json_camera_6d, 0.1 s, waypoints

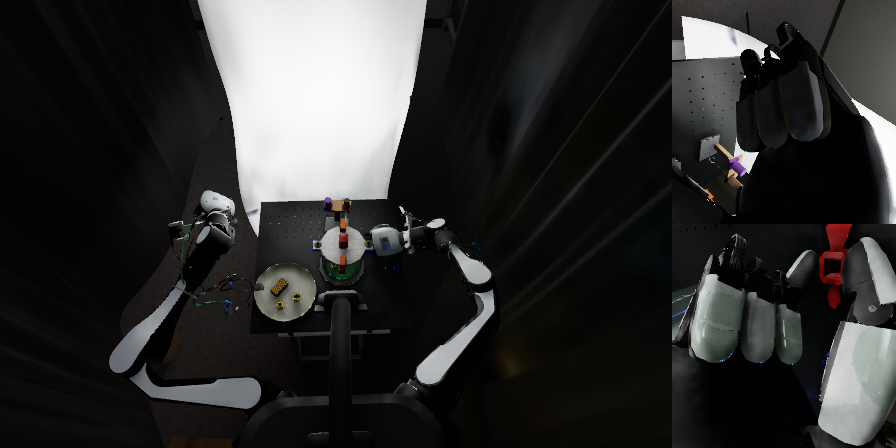R 166 58 1330, -3 37 93, 99 -10 7, 20, tips 40 93 67, 43 51 75, 23 76 1, 39 72 -12, 53 71 -25. L -362 20 1103, -1 54 84, -5 -84 54, 94, tips 28 -133 77, 31 -13 89, 15 -76 10, 31 -76 -4, 44 -76 -15. Camera 1157, 1 -54 -84
{"right": {"position": [0.166, 0.058, 1.330], "rotation": [-0.121, -0.923, 0.366, 0.992, -0.102, 0.072], "gripper": 0.020, "thumb": [0.040, 0.093, 0.067], "index": [0.043, 0.051, 0.075], "middle": [0.023, 0.076, 0.001], "ring": [0.039, 0.072, -0.012], "little": [0.053, 0.071, -0.025]}, "left": {"position": [-0.362, 0.020, 1.103], "rotation": [-0.998, 0.036, -0.041, -0.053, -0.839, 0.541], "gripper": 0.094, "thumb": [0.028, -0.133, 0.077], "index": [0.031, -0.013, 0.089], "middle": [0.015, -0.076, 0.010], "ring": [0.031, -0.076, -0.004], "little": [0.044, -0.076, -0.015]}}

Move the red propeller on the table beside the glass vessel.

{"right": {"position": [0.187, 0.046, 1.255], "rotation": [-0.136, -0.925, 0.355, 0.990, -0.113, 0.084], "gripper": 0.000, "thumb": [0.040, 0.093, 0.067], "index": [0.043, 0.051, 0.075], "middle": [0.023, 0.076, 0.001], "ring": [0.039, 0.072, -0.012], "little": [0.053, 0.071, -0.025]}, "left": {"position": [-0.362, 0.020, 1.103], "rotation": [-0.998, 0.035, -0.046, -0.055, -0.839, 0.542], "gripper": 0.094, "thumb": [0.028, -0.133, 0.077], "index": [0.031, -0.013, 0.089], "middle": [0.015, -0.076, 0.010], "ring": [0.031, -0.076, -0.004], "little": [0.044, -0.076, -0.015]}}
